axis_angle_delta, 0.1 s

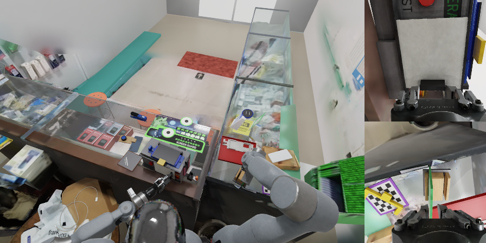R 385 -459 162, 31 -24 -92, 62 78 0, 18. L 418 -20 102, 65 -76 -8, 5 -7 100, 49. Camera -105 -49 1154, 67 -5 -74, -6 -100 1

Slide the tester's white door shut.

right position: 0.0 0.0 0.0; rotation: 0.05 -0.43 -0.90 0.1; gripper: 1.8
left position: -0.9 -1.4 0.0; rotation: -0.43 0.88 -0.18 0.3; gripper: 4.3
